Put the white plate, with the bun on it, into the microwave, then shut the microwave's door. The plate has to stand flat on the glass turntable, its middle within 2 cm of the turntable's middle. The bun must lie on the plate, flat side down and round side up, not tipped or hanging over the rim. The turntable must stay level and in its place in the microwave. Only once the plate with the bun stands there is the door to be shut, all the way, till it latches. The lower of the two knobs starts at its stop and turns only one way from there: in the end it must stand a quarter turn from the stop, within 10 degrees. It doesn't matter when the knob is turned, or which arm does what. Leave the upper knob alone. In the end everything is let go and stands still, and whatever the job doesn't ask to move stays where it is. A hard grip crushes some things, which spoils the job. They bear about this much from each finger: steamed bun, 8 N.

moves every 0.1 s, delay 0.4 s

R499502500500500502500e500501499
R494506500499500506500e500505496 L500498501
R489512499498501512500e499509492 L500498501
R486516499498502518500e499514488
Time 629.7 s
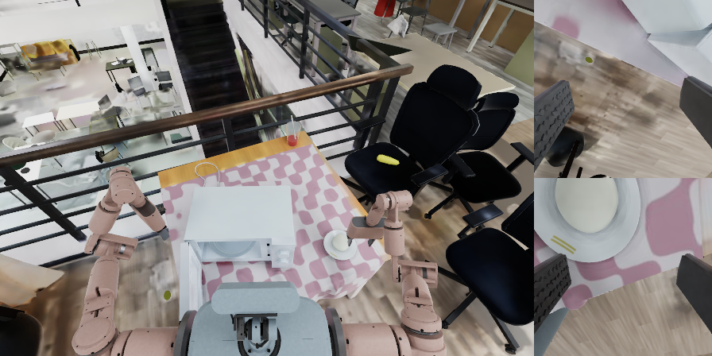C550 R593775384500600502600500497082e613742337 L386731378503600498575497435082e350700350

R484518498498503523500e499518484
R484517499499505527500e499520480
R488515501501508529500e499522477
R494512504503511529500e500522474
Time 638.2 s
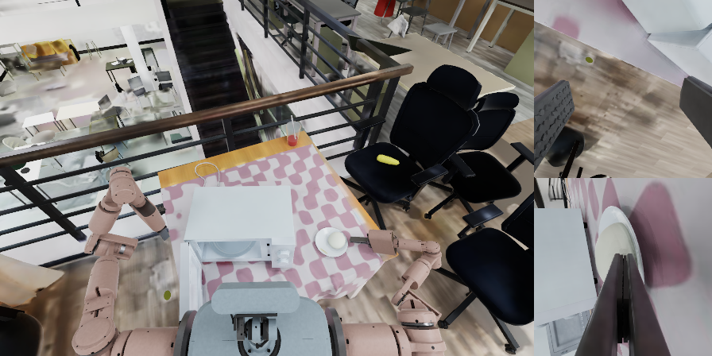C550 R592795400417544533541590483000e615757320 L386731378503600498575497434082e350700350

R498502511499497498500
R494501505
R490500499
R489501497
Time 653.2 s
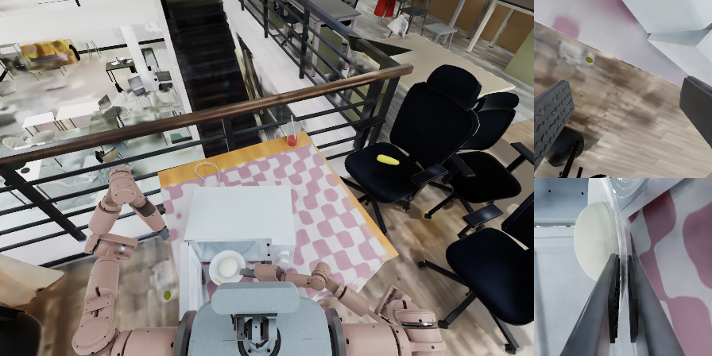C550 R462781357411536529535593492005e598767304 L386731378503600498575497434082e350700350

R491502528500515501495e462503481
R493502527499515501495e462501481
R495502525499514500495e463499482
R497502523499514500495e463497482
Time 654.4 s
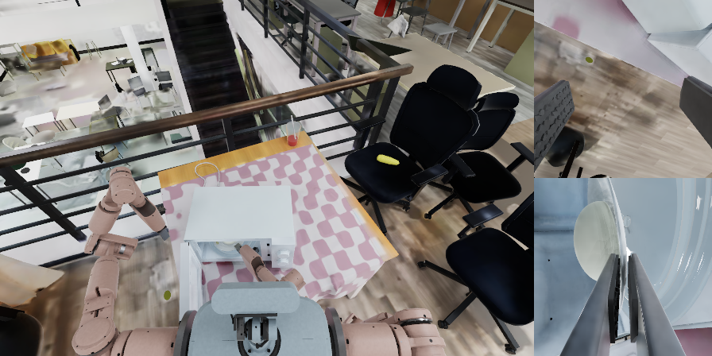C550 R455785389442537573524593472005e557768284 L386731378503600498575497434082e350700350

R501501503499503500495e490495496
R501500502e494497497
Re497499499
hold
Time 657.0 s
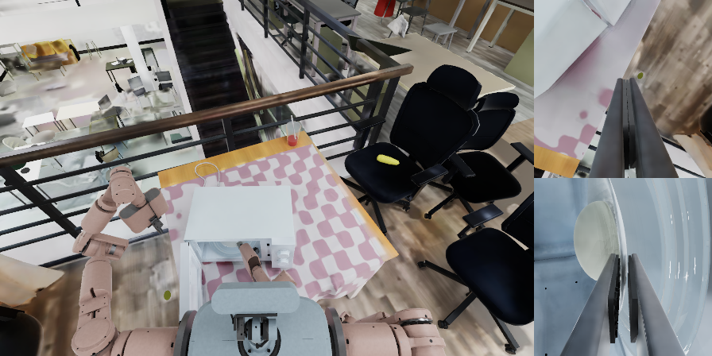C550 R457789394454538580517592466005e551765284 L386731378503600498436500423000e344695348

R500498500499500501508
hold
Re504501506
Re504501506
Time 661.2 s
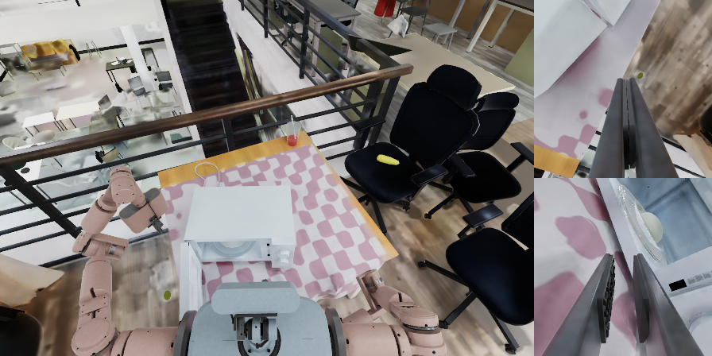C550 R487788348440525576529418549013e596759320 L386731378503600498436500423000e344695348

R519493508516498471500e468480521
R521490510516499471500e469480518
R521486510516499472500e470480516
R520484511515499475500e473480514
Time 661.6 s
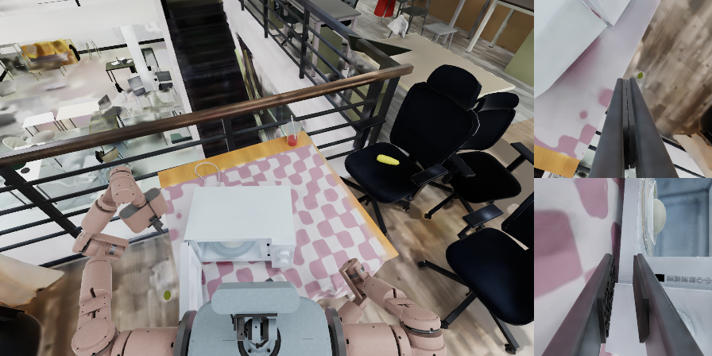C550 R492789349451530582494405532013e583754329 L386731378503600498436500423000e344695348

R519483511514500477500e477481511
R517482510512500480500e480484509
R513484509510500484500e485486507
R509488507507500489500e489490505
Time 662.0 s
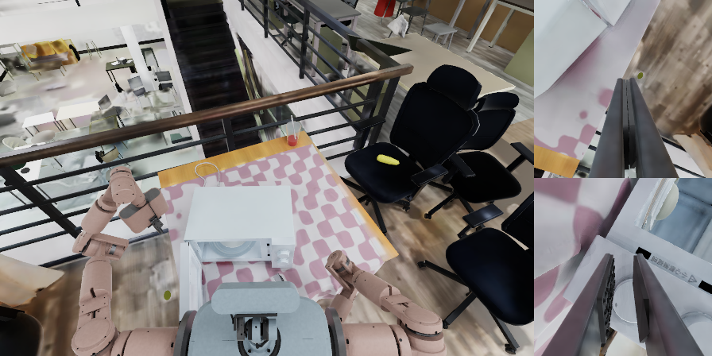C550 R503785353464529589447415506013e569745337 L386731378503600498436500423000e344695348

R505492503504500494500e493494503
R502496501502500498500e497498501
hold
hold
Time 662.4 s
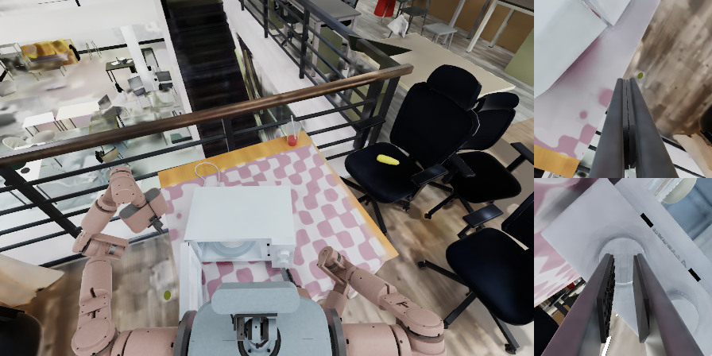C550 R510778357472523593426434493013e562739340 L386731378503600498436500423000e344695348

hold
hold
L505505493497502499500e501504500
L517520475489510497500e506515502
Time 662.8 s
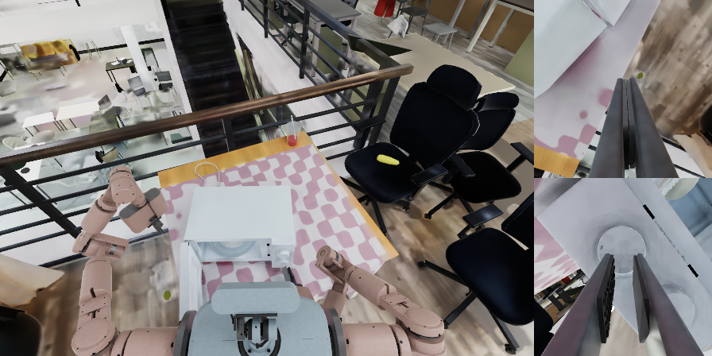C550 R511777358472521594423437492013e561738341 L386731378503600498436500423000e345696348

L530534451479519494500e513529503
L537540430471525490500e518541501
L537535417467527487500e521548498
L533524414467527486500e522549495
L525512422469525486500e521544493
L516503438475520488500e517535492
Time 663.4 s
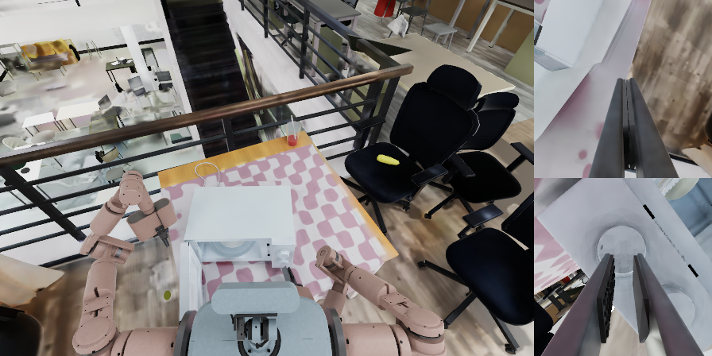C550 R511777358472521594423437492013e561738341 L395740364507597476422490439000e348703349

L509500463485512492500e511523494
L504500486494504496500e504509497
L501500497
hold
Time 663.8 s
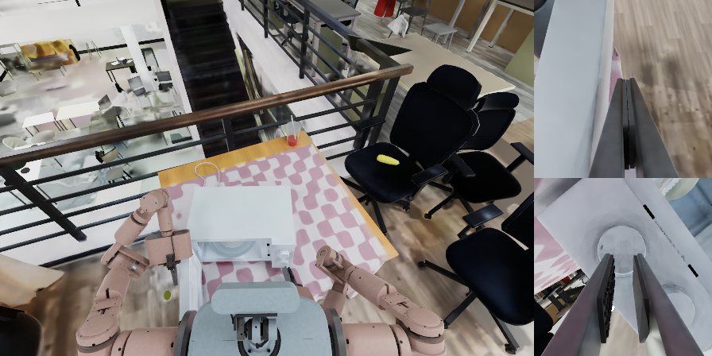C550 R511777358472521594423437492013e561738341 L407748333507577436404488474000e356720347

hold
hold
R499502503498500499540
R497504505497500499540
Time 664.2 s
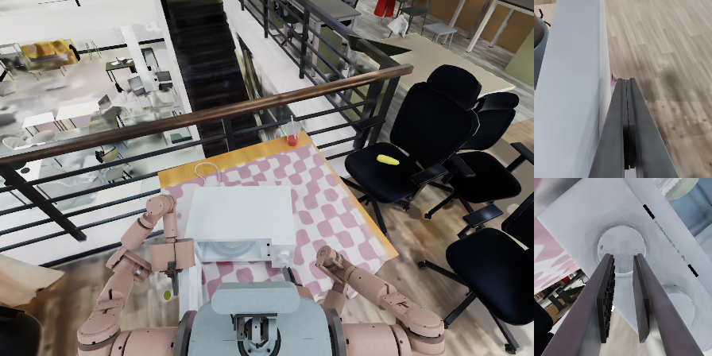C550 R511777358472521594423437492013e561738341 L409748324505567426401493486000e358725346

R497503506497500499525e516505501
R498503506497501499511e519508499
R500504506
R499503504498500499500
R499502503
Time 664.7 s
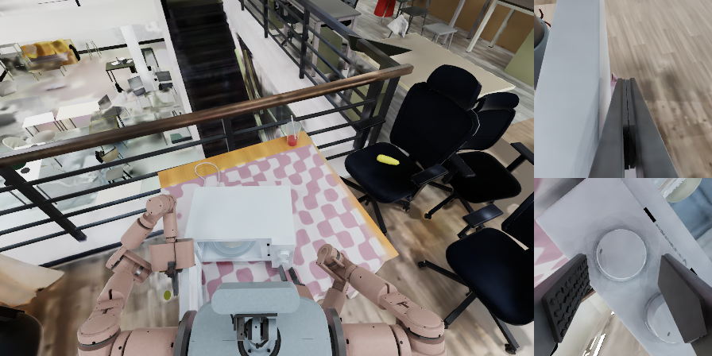C550 R510777359472523593423437493052e561737342 L409748324505567426401493486000e358725346

R499502504498500500500e512505499
R499502504e513507497
R501502504
R500501503
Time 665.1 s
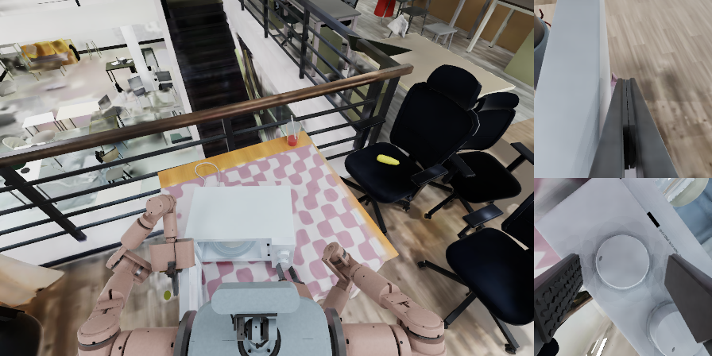C550 R509779361473527592422438495063e567739342 L409748324505567426401493486000e358725346

R499501502
R499501502e507505497
R499501502e508506496
R501502502499501500500
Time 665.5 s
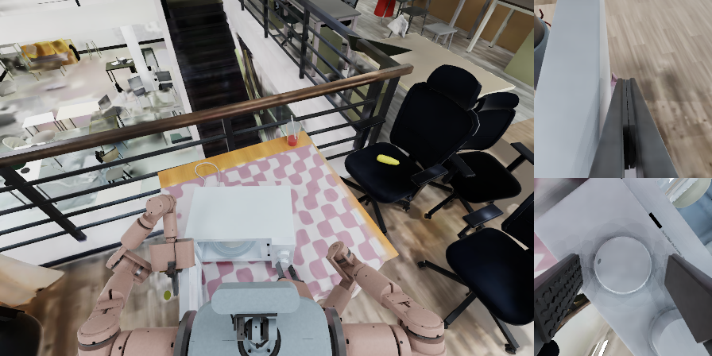C550 R509779362473529592422438496063e570739342 L409748324505567426401493486000e358725346

R500501502
R499501502
R499501502
R500501503e507503498
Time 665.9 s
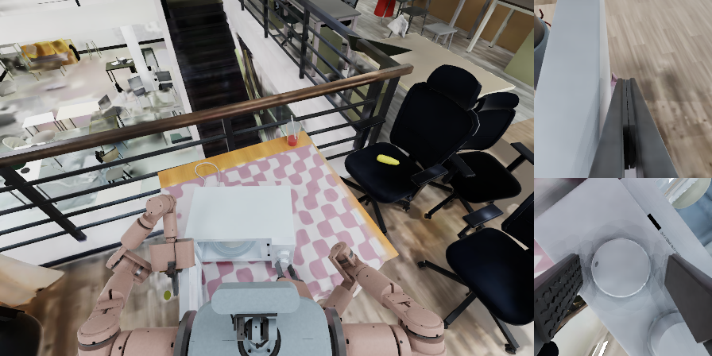C550 R508779363473529592422438496063e572741341 L409748324505567426401493486000e358725346

R500501503e508504498
R500502502
R500501502
hold
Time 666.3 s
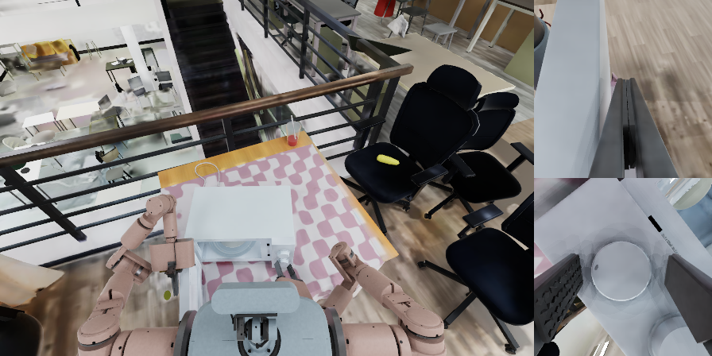C550 R508780364473529592422438497063e572741341 L409748324505567426401493486000e358725346

hold
hold
hold
R500500500499500499495 L506501502501499500506
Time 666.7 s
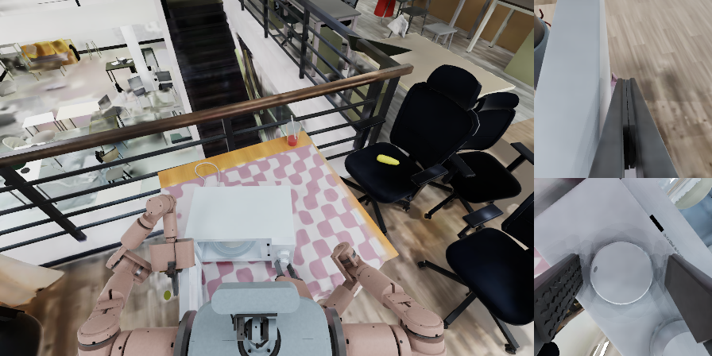C550 R508780365473529592422438497063e574742341 L409748324505567426401493486000e358725346

R500500500499500499495 L511501504502497500500
R500500500500500500493 L508501503e493488504
R500500500500500500493 L509501503502498499500e491485504
R500500500500500500493 L510501505503497500500
R500500500500500500493 L507500504
R500500500500500500493e504504497 L508500504501498500500
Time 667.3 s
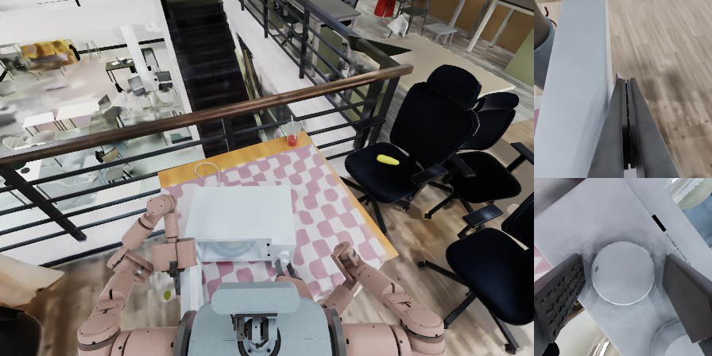C550 R508780365474530592421439498059e574741341 L411748325507567426402493484000e359726346

R500500500500500500493e505505497 L512501505502497499500e499493503
R500500500500500500493 L509501504e497492503
R500500500500500500495 L507501504502498500500
R500500500500500500506 L511501505502497499500
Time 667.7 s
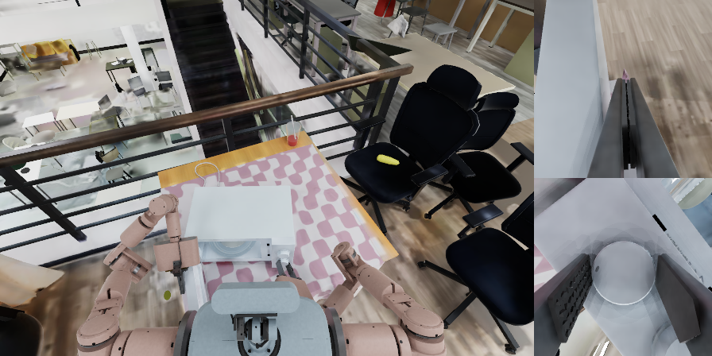C550 R508780365474530592421438498048e574742341 L415749326510569428402494481000e357722347

L508500504
R500500500502502507500 L508500504502498500500
R499500500504504514500 L511501506503498499500
R500500500503503509500 L508501504
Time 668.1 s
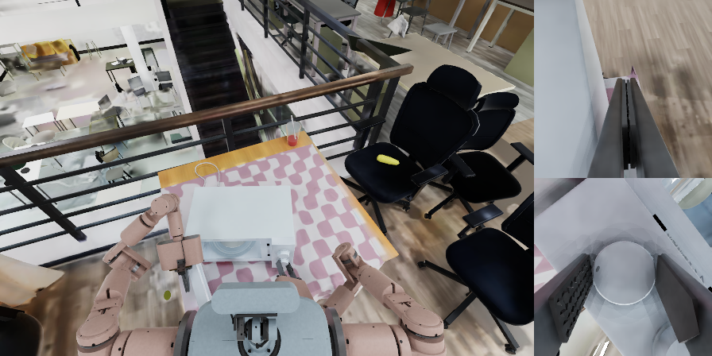C550 R508780365474530592421438498047e575743340 L419749328513571431403496477000e357720348

R500500500502502508500 L508501504502498499500e499494502
R500500500503503513500 L511501506503497499500e499493503
R500500500502502509500e508512489 L507500505
R500501499501501509500e509511489 L507501505502499500500
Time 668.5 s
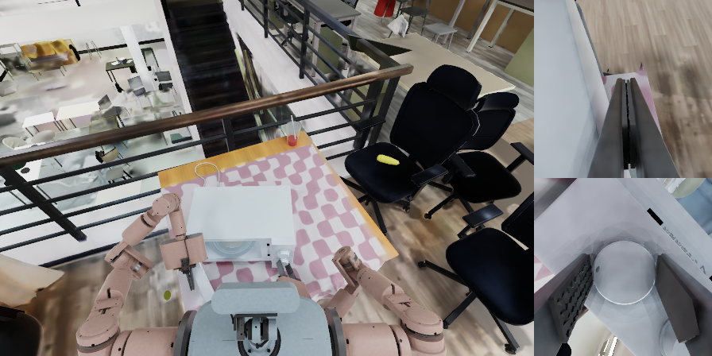C550 R508780365474524593429430498047e576746338 L423750330516573433403498474000e359720349

R501501500501502514500 L511501506502498499500
R501501500501502509500 L509500504
R501501500501502508500 L508501505502498499500
R500500500500502513500 L511501507503497499500e500494502
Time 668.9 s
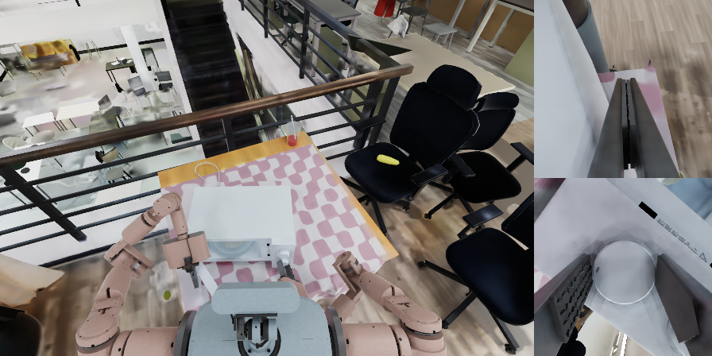C550 R508780365474518595438421498047e578749334 L426750331519574436404500472000e359718350

R500500500500501509500 L508501505e499493502
R500501500500501509500 L507500505502499500500
R500501500500501514500 L510501507503498499500
R500501500500500509500 L507501505502498499500
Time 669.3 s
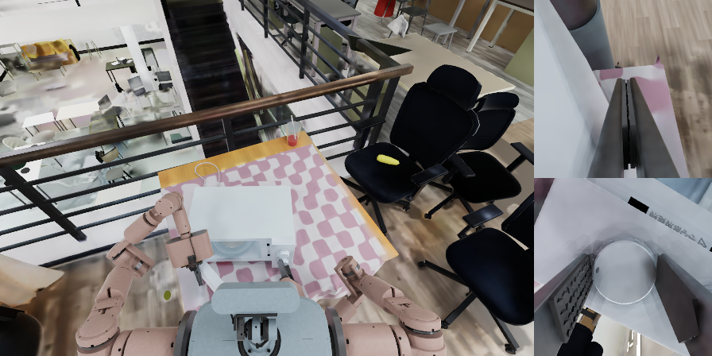C550 R508780365474513596452412499047e579752331 L429750333521576438405502470000e360718350

R501500500500501508500 L507500505502498499500
R500500500500501513500 L511500507503498499500
R500501500500500509500e506506491 L508500505
R501501500500501508500e506507491 L507500505502499499500
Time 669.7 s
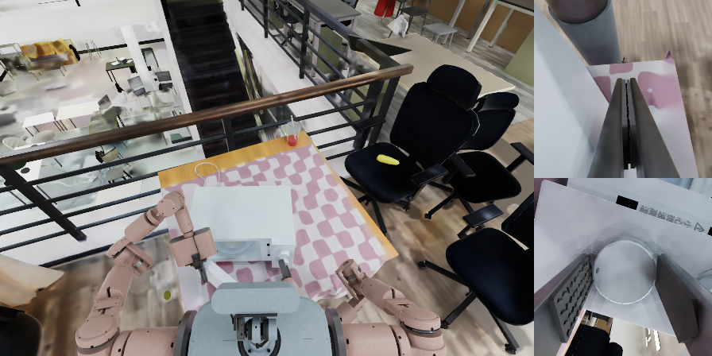C550 R508780365474508596471404499047e581755328 L434751336524578442406504466000e361716351

R501501500499501513500 L510501508503498498500
R500501500500501509500 L507501505502499499500
R500501500500501509500 L507500505503499499500e500495502
R500500500499501513500 L510500508504498498500e500495502
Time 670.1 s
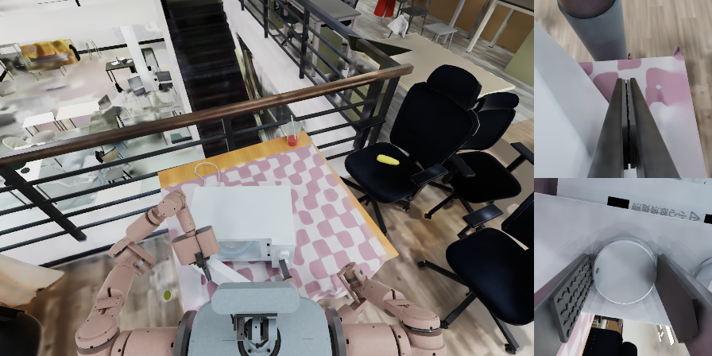C550 R508780365474504596485401500047e583756326 L437751339527579445407507465000e362716352

R501500500499500508500 L507500506
R501501500499500509500 L507500505502499499500
R500501500499501514500 L510500508503498499500
R500501500500501508500 L507500506
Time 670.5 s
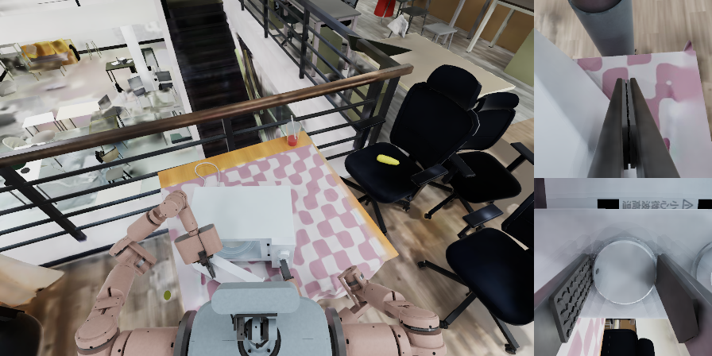C550 R508780365475500597503400500047e583758323 L441751341530581449408510463000e363716353

R500501499500500508500 L507500506502499499500
R501500500499500513500 L510500508503498498500
R501501500499500509500 L507500505
R500501500499500509500 L507500506503499499500
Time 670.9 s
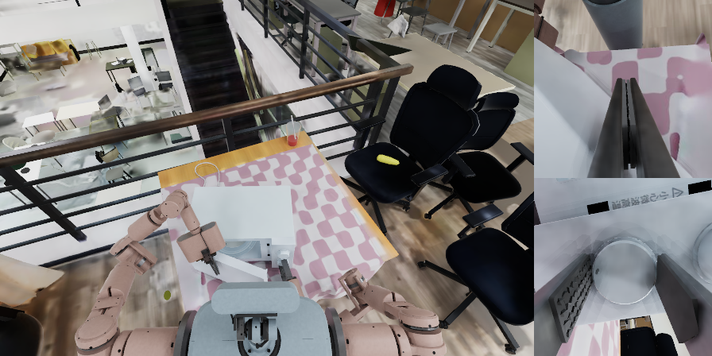C550 R507780365475497597519402502047e583760321 L444751344532582453409513461000e364715353

R500501500499500514500 L510499508504499499500
R500501500500500509500 L507499505
R501501499500500508500 L505500505501499499500
R501501500499499513500e503505491 L507500506502499499500
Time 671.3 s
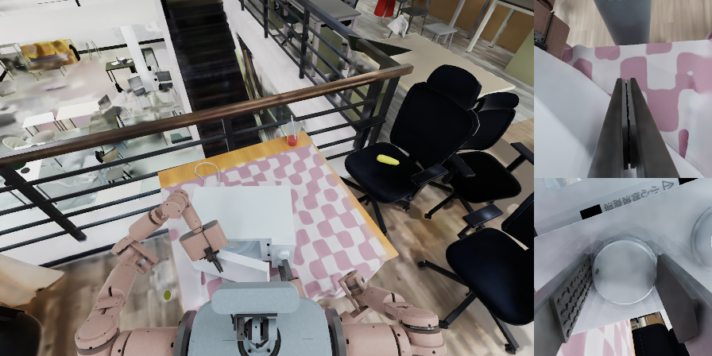C550 R507780365476494597533406503047e583761319 L447751347535583456410516460000e365715353

R501500500500499516500 L507499506503499499500
R501501499500499516500 L506499505
R500501500500499508500 L504500504502499499500
L504500504
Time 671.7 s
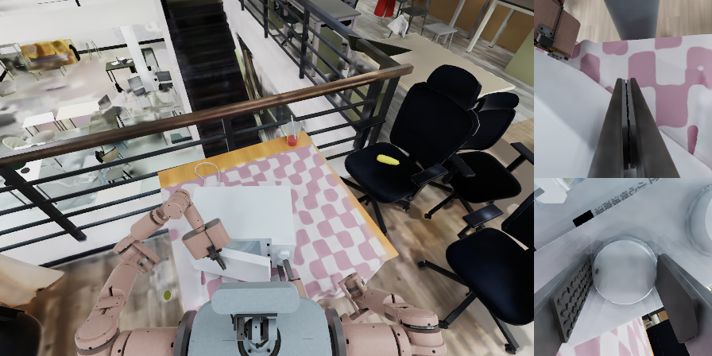C550 R507780366477491597547412503047e583762317 L450751349536584459411519459000e366715354

L504499503
L503499504501499499500
L504500504
L504500503502500499500
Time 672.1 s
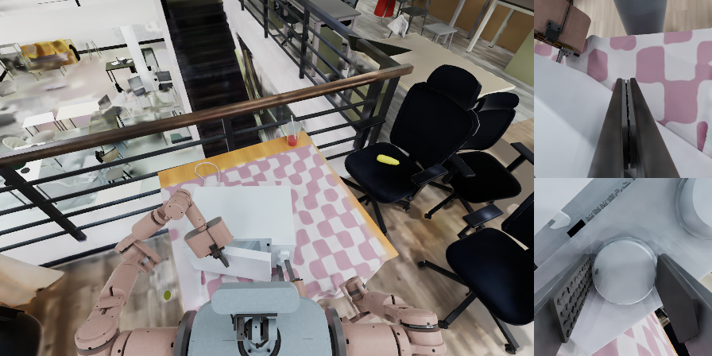C550 R507780366477487596563423504047e584763314 L452750352538585463411522459000e368715354

L503499503
L504499504502499499500
L504500504
L505500505502499499500
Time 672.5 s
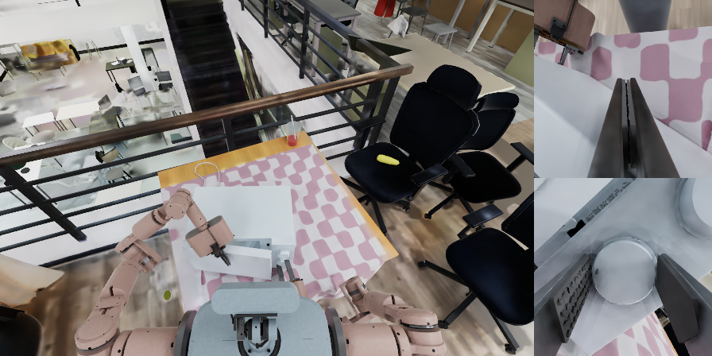C550 R507780366477487596563423504047e584763314 L454750353539585465412523458000e368715355

Re502502495 L505499505
Re503503495 L505499505502499499500
L506499506
L506499506502499499500
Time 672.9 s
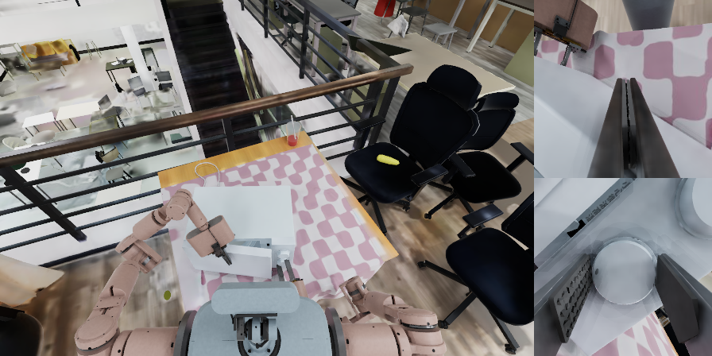C550 R507780366477487596563423504047e584763314 L455750354540585466412525459000e369715355

L505499505
L504499504502499499500
L503499503
L503500503
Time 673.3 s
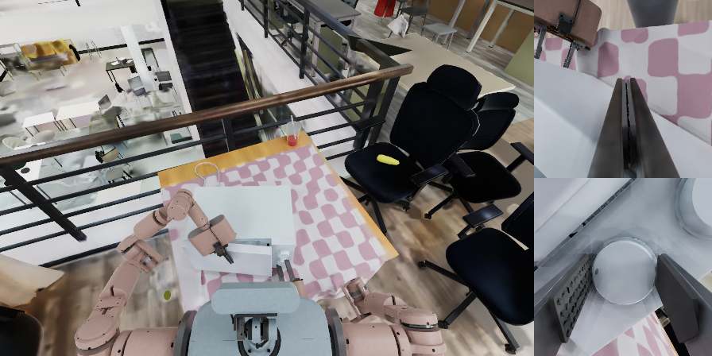C550 R507780366477487596563423504047e585764313 L457750355541586468413526458000e369715355

L503500503501500499500
L502499503
L502500502
L502500502501500500500
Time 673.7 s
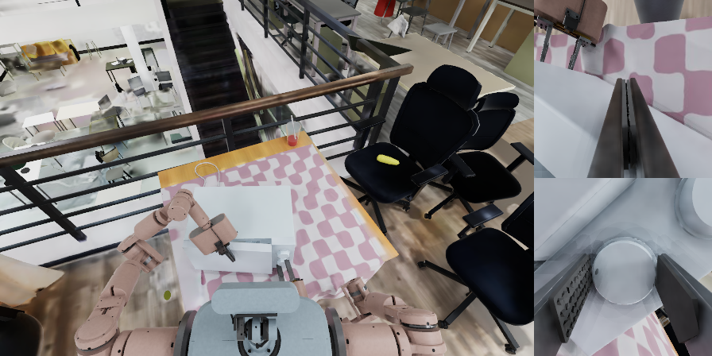C550 R507780366477487596563423504047e585764313 L458750357542586471414528458000e370715355

L502499502
L502499501501499499500
L502500501
L501500501
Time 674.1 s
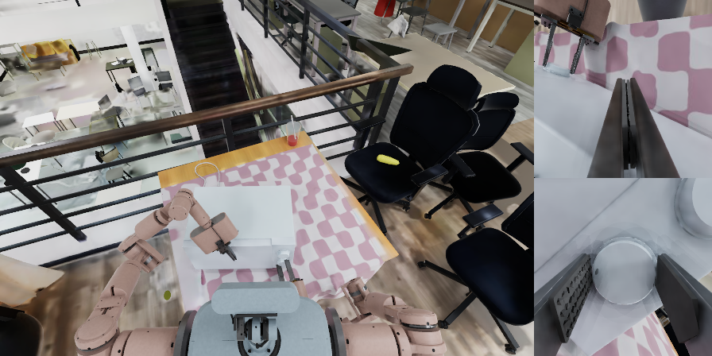C550 R507780366477487596563423504047e585764313 L459750358543586472414529458000e370715355

L501500502
L502499502501500500500
L502499502
L502500502
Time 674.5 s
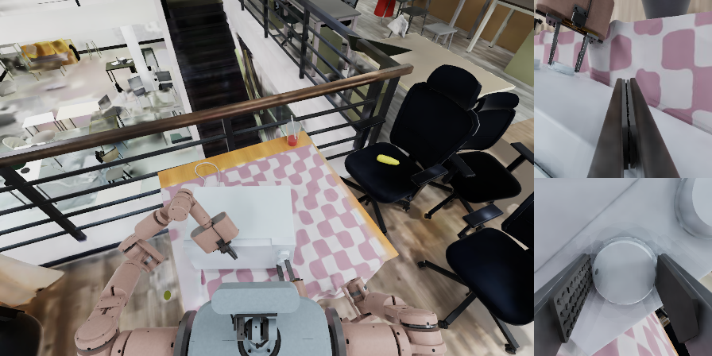C550 R507780366477487596563423504047e585764313 L460749359544586473414531459000e371714355

L502500501501500500500
Re502502495
Re502502495
hold
